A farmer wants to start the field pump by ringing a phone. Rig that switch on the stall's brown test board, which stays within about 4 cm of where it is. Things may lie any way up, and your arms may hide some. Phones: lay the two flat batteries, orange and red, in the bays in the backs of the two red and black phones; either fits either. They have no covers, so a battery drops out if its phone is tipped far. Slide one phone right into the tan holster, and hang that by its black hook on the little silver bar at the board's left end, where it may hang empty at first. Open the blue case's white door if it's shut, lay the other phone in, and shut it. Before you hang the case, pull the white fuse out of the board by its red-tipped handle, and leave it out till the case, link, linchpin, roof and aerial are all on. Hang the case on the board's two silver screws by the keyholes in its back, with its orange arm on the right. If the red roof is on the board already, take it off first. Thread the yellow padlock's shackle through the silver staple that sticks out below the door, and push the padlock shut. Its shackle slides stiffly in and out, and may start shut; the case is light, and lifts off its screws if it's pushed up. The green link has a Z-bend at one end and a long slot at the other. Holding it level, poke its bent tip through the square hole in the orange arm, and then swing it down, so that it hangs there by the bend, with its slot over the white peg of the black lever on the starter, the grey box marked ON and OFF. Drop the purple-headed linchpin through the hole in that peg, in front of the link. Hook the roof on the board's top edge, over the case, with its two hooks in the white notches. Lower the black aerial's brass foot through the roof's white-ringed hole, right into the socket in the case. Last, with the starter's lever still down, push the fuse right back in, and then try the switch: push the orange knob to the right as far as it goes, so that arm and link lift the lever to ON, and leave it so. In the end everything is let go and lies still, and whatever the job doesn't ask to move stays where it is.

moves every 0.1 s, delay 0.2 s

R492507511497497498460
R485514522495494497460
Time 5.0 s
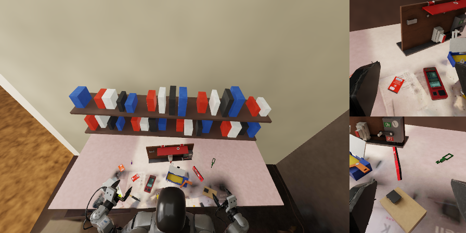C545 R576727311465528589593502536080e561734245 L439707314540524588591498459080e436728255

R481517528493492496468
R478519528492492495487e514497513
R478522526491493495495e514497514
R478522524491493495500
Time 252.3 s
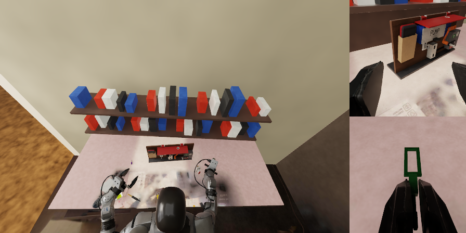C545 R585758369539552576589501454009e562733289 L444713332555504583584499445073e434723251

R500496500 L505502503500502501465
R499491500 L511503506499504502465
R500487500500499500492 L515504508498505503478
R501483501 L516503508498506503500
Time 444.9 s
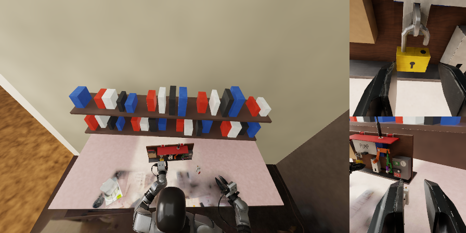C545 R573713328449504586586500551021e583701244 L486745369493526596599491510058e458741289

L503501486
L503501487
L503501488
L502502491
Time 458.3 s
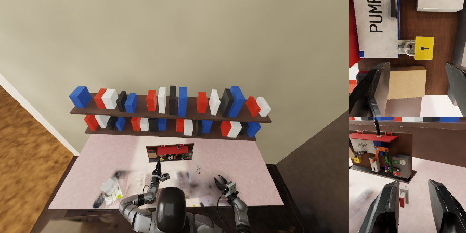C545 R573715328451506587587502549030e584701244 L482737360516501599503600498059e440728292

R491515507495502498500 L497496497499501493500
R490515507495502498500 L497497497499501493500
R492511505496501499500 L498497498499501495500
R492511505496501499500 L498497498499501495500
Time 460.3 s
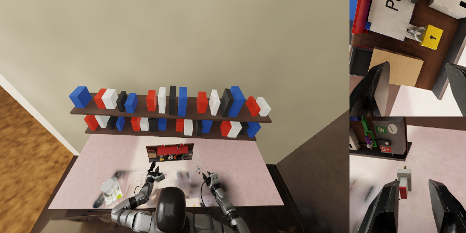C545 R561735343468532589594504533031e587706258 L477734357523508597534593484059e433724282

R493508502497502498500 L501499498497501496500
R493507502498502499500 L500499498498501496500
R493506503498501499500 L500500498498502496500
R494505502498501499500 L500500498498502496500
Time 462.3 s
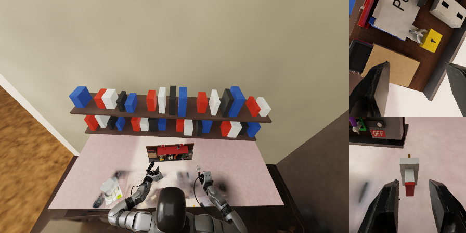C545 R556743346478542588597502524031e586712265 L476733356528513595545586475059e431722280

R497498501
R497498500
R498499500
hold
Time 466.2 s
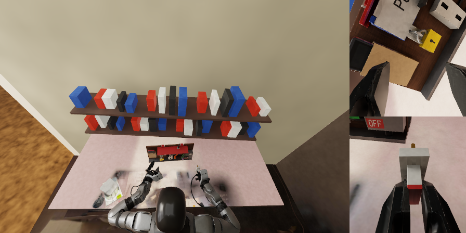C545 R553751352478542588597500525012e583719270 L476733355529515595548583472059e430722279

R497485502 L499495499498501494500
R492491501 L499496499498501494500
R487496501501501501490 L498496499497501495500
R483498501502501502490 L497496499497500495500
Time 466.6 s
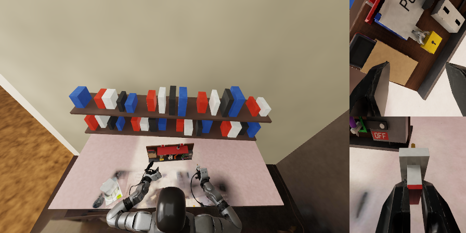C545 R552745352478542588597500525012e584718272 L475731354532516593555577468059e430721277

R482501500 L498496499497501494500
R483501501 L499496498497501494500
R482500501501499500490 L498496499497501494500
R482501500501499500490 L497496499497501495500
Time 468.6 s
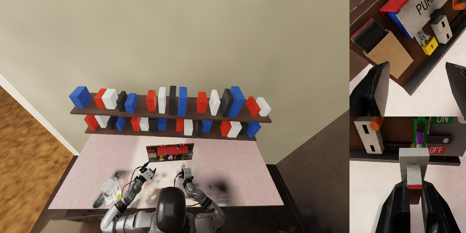C545 R524745353479535591598504521012e569732282 L471726351543521588571552452059e427716270

R483501499 L492497498498500495500
R481500499501500500490 L491498498498500495500
R479500499 L490497497498499494500
R480500499500501499490 L490497497498499494500
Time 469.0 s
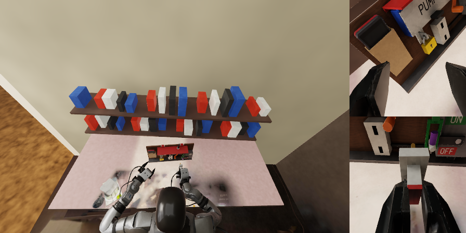C545 R519745353480534592598504520012e565734284 L469726350545522586573546450059e427716268

R480500499 L490497497498500493500
R479501499 L490496498498500493500
R479501499500500499490 L490496498497500493500
R482500499 L491497498498499495500
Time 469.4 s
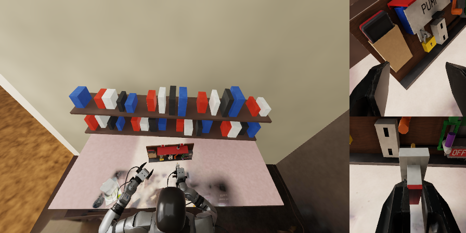C545 R512745354482534592598503518012e559736287 L466725348548522585576539448059e427716265

R483500501498501499490 L489497496498499494500
R483501504496502498490 L486497493498499492500
R481502505495502498490 L484495492497500490500
R482503506494502498490 L484494492498500490500
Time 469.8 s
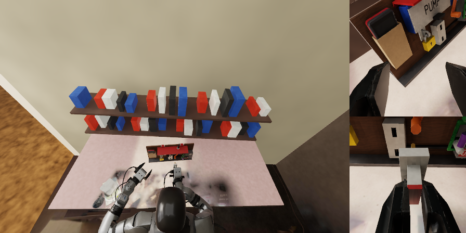C545 R508745355486536592599502514012e553736290 L463724346550521584578533446059e427716262

R483504506494502498490 L484493492498499491500
R486503507496501498490 L484493492498499491500
R491503507 L485492491499499491500
R492502507 L485492491499499491500
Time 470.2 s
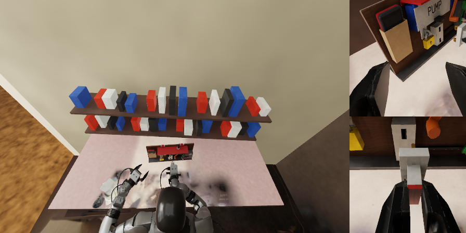C545 R504746359491541591600501510012e547736294 L458723343552519583580523444059e428716258

R490500507 L485493490500499492500
R489499508500497502490 L485493491500499492500
R490498508 L485493491500499492500
R491497505 L488494494499499494500
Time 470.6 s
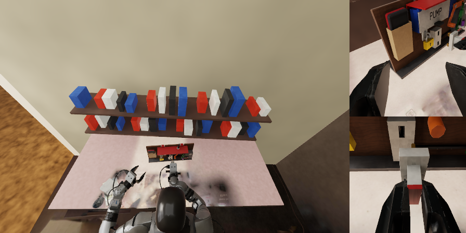C545 R504748361493543590600499508012e546735295 L454721340553516583582516445059e429716255

R491496502 L489495494500499494500
R491495500 L490495494500499495500
R491495500 L490495493500499495500
R491495499 L491494494500499495500
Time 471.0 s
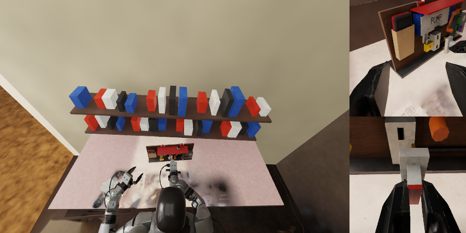C545 R504749363492544590600500509012e545734296 L451719338554513583582511444059e430716253

R491494499 L491495494500498495500
R493496499 L491496495500498495500
R496498499 L492497495500498496500
R498499499 L492497496500499496500
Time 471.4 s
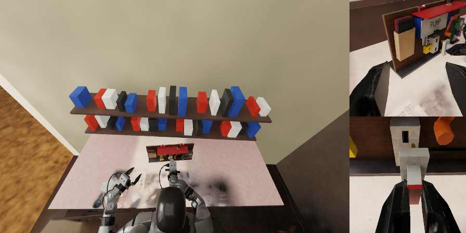C545 R503748364491543590599501510012e545734297 L449717336555510583583507445059e430716251

L492498496499499496500
L492498496499499496500
L493498496499498496500
L493498496499498496500
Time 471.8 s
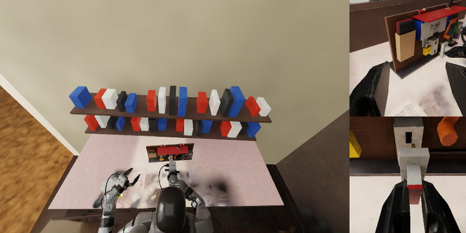C545 R502748363490543590599501511012e545734297 L448715335555508583583506444059e431716250

L493498497499499497500
L494498497500499497500
L493499497499498497500
L494499496499499496500
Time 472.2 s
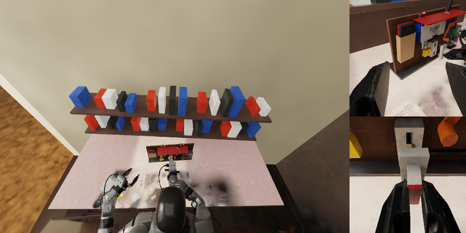C545 R502748363490543590599501511012e545734297 L447714334555506583583504444059e431716249

L493499496499499496500
L493499496499499496500
L493499496499498497500
L494500497499498497500
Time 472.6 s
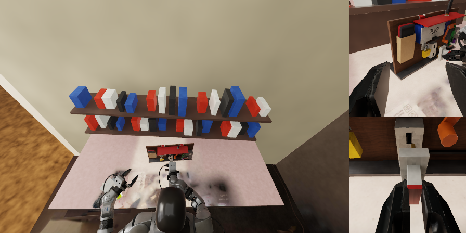C545 R502748363490543590599501511012e545734297 L446713333556505583583502444059e431716249

L495500499
L496501499
L496501499
L497501499
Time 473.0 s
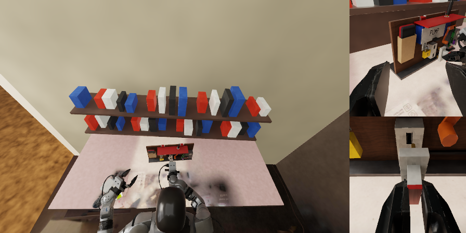C545 R502748363490543590599501511012e545734297 L445713332555504583583501445059e431716248

L496501500
L497501500
L498501500
hold
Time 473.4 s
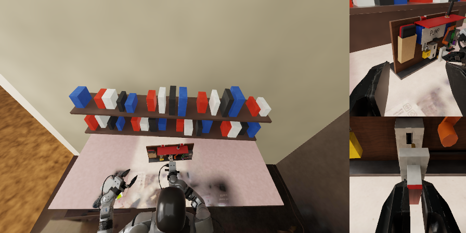C545 R502748363490543590599501511012e545734297 L444713332555504584584500445059e431716248

hold
R498500503
R497500505
R497502506499501499490
R499503506
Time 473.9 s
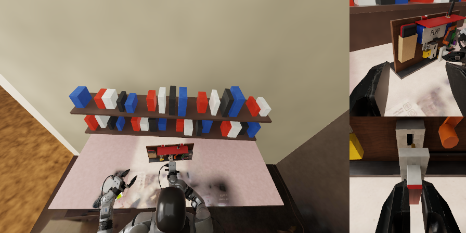C545 R501747364489542590599501511012e544733297 L444713332555504584584499445059e431716248

R500502506
R501501506
R500500506
R500501504
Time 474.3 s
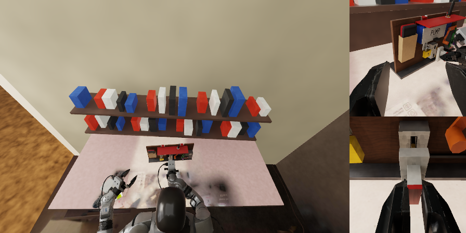C545 R501748365490543590599500511012e543733298 L444713332554504584584499445059e431716248

R501501502
hold
hold
R501500502
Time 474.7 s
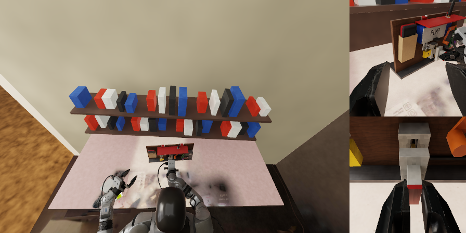C545 R501748367491543590599500510012e542732299 L444713332554504584584499446059e431716248

R501500502
R500500504
R499500505
R499500505
R500500505
R500500503
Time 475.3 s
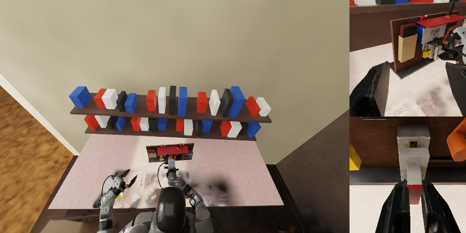C545 R501748368491543590599500510012e542732300 L444713332555504584584499445059e431716248

hold
hold
hold
R500500503
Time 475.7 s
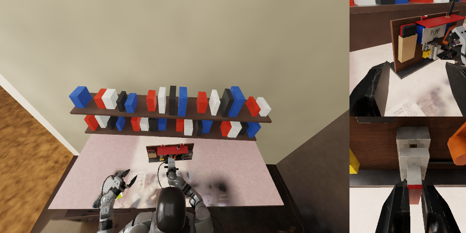C545 R501748369491543590600500510012e542731300 L444713332555504584584499445059e431716248

R500500505
R500500504
R500500504
R499500505
R499500504
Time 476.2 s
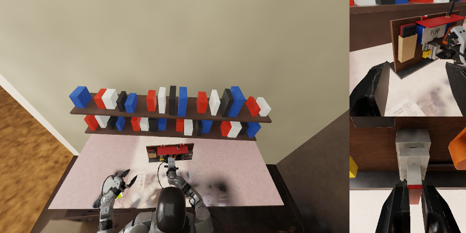C545 R501748370491543590600500510012e541731301 L444713332555504584584499445059e431716248

R500500502
hold
hold
hold
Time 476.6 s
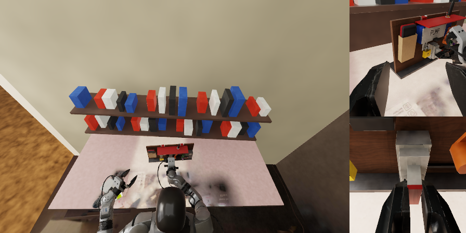C545 R501748371491543590600500510012e541730301 L444713332555504584584499445059e431716248

hold
R500500501501500500516
R500500502501500500516
R500500501500500500512
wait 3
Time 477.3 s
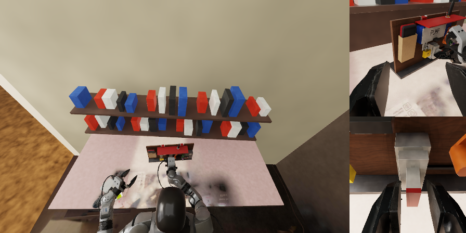C545 R501748371491543590600500510027e541730301 L444713332555504584584499445059e431716248

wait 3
R501498492
R502497486
R502496483
R502498489
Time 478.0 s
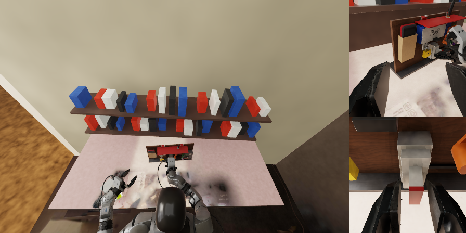C545 R500747369490543590599501511027e541731300 L444713332555504584584499445059e431716248

R502499491
R503501491
R502501490
R502501491
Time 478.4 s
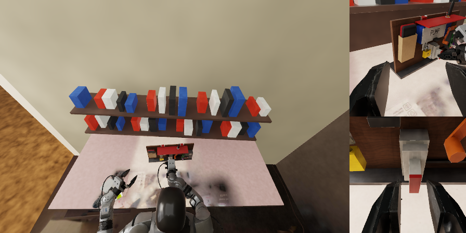C545 R501746366490542590599501511027e542732299 L444713332555504584584499445059e431716248

R502501492
R502501493
R502501493
R502502493
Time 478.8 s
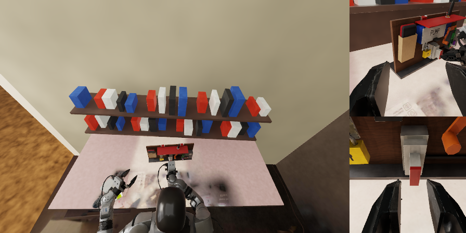C545 R501745363490542590599501511027e543733298 L444713332555504584584499445059e431716248

R502503495
R502503497
R502503498
R502503498
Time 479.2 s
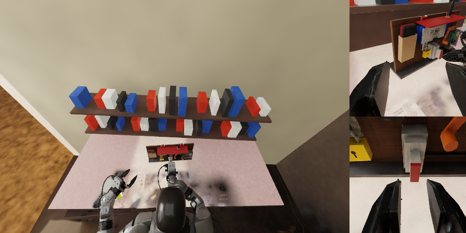C545 R501745362490542590599501511027e544734297 L444713332555504584584499445059e431716248

R502503498
R502504499
R501503499
hold
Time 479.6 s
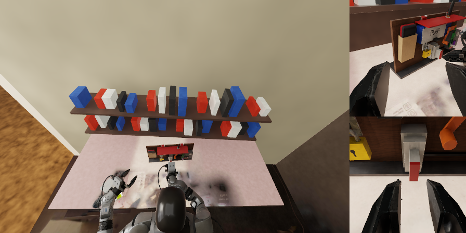C545 R501745361490543590599501511027e544734297 L444713332555504584584499445059e431716248

hold
hold
hold
R502494502507500501473
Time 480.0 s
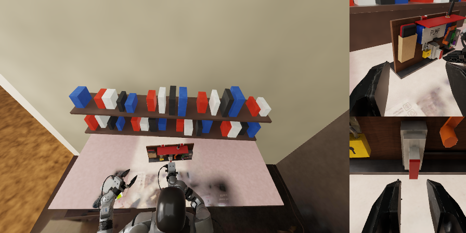C545 R501746361490543590599501511027e544734296 L444713332555504584584499445059e431716248

R503487503514500502473
R503480503519500503487
R503477504520500504500
R501477503521500504500
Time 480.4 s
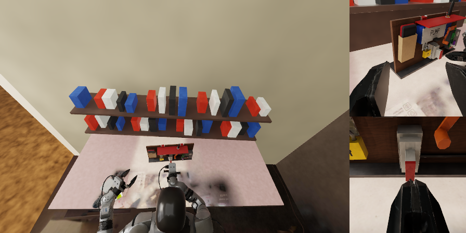C545 R503744362491533594600500510000e546735295 L444713332555504584584499445059e431716248

R502477504521500504500
R501485502514500502500
R501491501507500501500
R500496500
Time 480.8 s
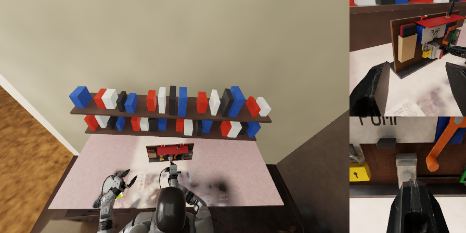C545 R503738363490513599599502510000e548736293 L444713332555504584584499445059e431716248

R501498501
hold
hold
hold
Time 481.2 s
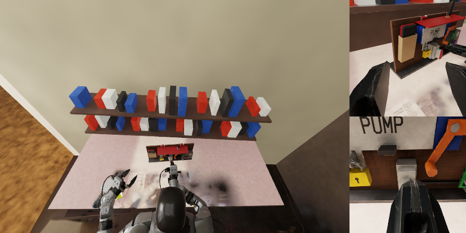C545 R503737363489510599599502510000e548736293 L444713332555504584584499445059e431716248

hold
hold
R499500510
R498501520
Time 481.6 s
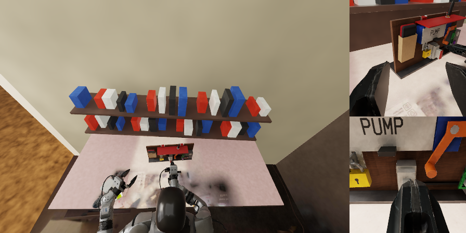C545 R503737363489509599599501510000e548736293 L444713332555504584584499445059e431716248

R500500522
R502501518
R506502511
R509502506
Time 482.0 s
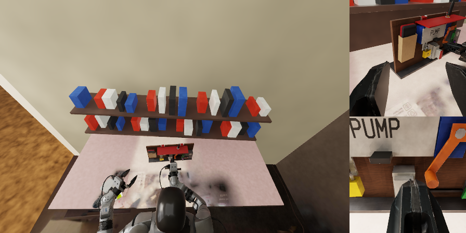C545 R504737369490509599599500510000e547735295 L444713332555504584584499445059e431716248

R510501503
R511502502
R508500502
R507498502
